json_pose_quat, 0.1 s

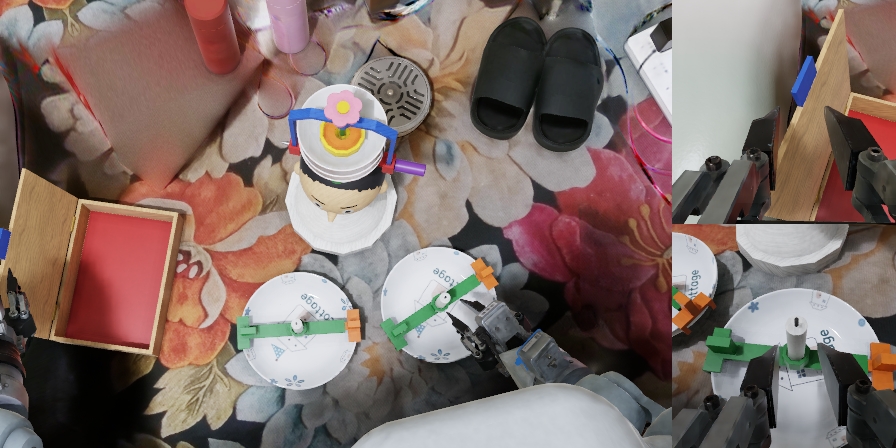R 227 -147 126, 61 34 -71, 49 -87 1, 27. L 401 455 264, 79 8 -61, 1 -99 -12, 29. Camera 118 64 1436, 21 -5 -98, -24 -97 0
{"right": {"position": [0.227, -0.147, 0.126], "rotation": [0.094, -0.894, -0.236, -0.368], "gripper": 0.027}, "left": {"position": [0.401, 0.455, 0.264], "rotation": [0.055, -0.898, 0.021, -0.437], "gripper": 0.029}}

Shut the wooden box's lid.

{"right": {"position": [0.216, -0.152, 0.141], "rotation": [0.095, -0.894, -0.236, -0.369], "gripper": 0.028}, "left": {"position": [0.401, 0.454, 0.264], "gripper": 0.030}}
